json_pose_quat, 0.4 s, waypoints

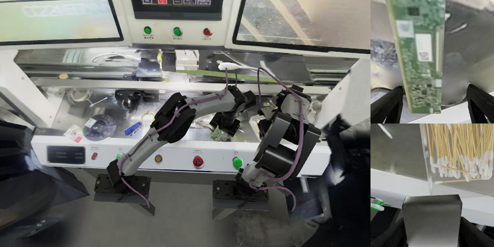R 209 -339 87, -1 1 -100, 26 -97 -1, 47. L 255 -167 21, -3 4 -100, -50 -86 -2, 60. Camera -178 -31 857, 48 3 -87, 5 -100 -1
{"right": {"position": [0.209, -0.339, 0.087], "rotation": [0.004, -0.992, -0.129, 0.003], "gripper": 0.047}, "left": {"position": [0.255, -0.167, 0.021], "rotation": [0.016, -0.965, 0.261, 0.018], "gripper": 0.060}}

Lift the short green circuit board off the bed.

{"right": {"gripper": 0.036}, "left": {"position": [0.260, -0.172, 0.034], "rotation": [0.001, -0.966, 0.260, 0.006], "gripper": 0.062}}
